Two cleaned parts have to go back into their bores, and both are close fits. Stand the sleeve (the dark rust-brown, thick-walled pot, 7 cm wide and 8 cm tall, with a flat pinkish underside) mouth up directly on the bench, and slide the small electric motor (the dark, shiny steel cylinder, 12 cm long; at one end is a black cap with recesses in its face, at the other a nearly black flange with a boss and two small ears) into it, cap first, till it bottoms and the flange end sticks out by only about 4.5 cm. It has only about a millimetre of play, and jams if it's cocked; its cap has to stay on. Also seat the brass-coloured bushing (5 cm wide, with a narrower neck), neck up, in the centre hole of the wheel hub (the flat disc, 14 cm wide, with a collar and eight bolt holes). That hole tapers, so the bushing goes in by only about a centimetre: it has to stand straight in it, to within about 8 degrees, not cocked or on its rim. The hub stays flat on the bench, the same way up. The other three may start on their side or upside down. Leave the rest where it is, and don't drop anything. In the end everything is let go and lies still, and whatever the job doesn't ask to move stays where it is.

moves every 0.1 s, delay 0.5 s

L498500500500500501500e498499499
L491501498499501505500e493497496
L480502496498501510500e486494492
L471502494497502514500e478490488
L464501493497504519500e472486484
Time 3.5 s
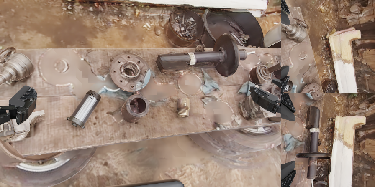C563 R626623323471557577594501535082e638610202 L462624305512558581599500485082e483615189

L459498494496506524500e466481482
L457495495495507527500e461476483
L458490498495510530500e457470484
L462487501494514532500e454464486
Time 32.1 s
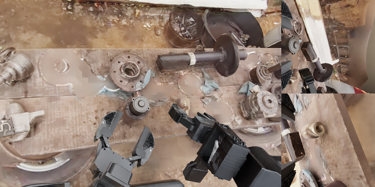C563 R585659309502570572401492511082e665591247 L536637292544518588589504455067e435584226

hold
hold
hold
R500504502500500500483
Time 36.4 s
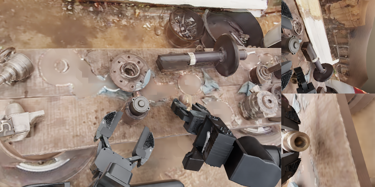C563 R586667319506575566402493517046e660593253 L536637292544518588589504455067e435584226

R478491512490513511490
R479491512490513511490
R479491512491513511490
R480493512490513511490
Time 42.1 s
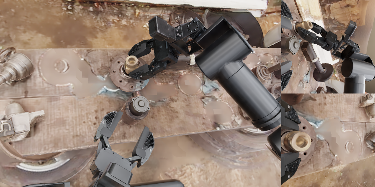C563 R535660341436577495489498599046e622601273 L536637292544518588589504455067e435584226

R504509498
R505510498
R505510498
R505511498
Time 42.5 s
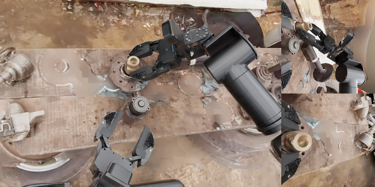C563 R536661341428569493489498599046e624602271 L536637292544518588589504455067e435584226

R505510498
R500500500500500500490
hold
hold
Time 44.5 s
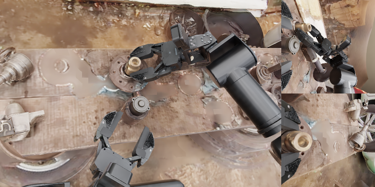C563 R536661341420560492489498599046e625602271 L536637292544518588589504455067e435584226

R500500500500499500521
R500500500500499500519
R500500500500500500509
hold
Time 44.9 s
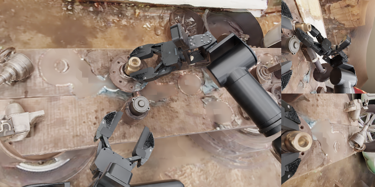C563 R536661341420560492489498599046e625602271 L536637292544518588589504455067e435584226

hold
hold
hold
R504496501
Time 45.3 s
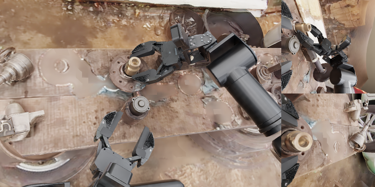C563 R536661341420560492489498599065e625602271 L536637292544518588589504455067e435584226

R507492501
R516485502
R521479502
R526469504
R527462503
R524463503
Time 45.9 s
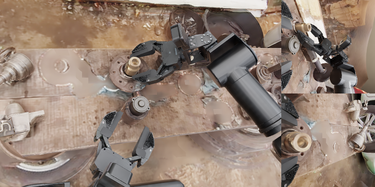C563 R537659341420560492489499599065e628601271 L536637292544518588589504455067e435584226

R519467502
R512475501
R509482502
R504491500
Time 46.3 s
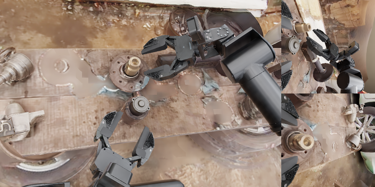C563 R546648342420560492489499599065e634599270 L536637292544518588589504455067e435584226

R503497500
hold
hold
hold
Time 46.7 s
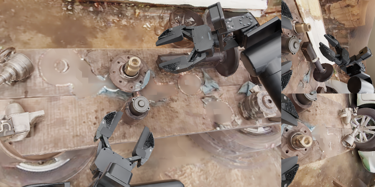C563 R552638342420560492489499599065e640597270 L536637292544518588589504455067e435584226

hold
hold
hold
hold
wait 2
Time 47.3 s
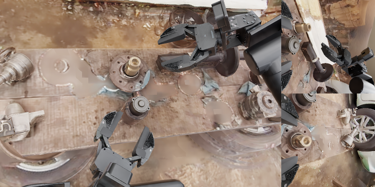C563 R552637342420560492489498599065e640596270 L536637292544518588589504455067e435584226

hold
hold
hold
hold
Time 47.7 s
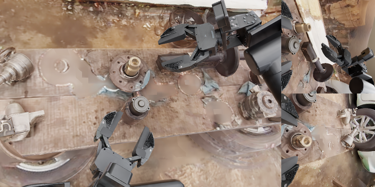C563 R552637342420560492489498599065e641596270 L536637292544518588589504455067e435584226

hold
hold
hold
hold
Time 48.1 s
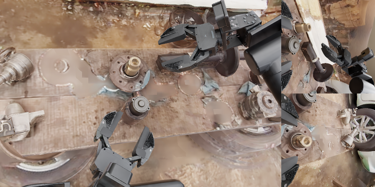C563 R552637342420560492489498599065e641596270 L536637292544518588589504455067e435584226

done
